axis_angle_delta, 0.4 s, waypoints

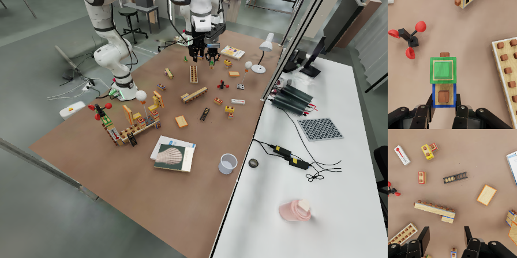R 547 -448 435, -1 13 -99, -15 -98 -12, 55. L 464 49 121, 20 -30 -93, -94 -32 -10, 32. Camera 865 -1173 860, -23 55 -80, 89 46 6

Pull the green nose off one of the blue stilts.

right position: -6.0 10.7 -8.2; rotation: 0.83 0.32 -0.46 25.2; gripper: 5.5
left position: -2.2 -6.4 11.8; rotation: -0.27 -0.96 0.10 21.7; gripper: 0.0
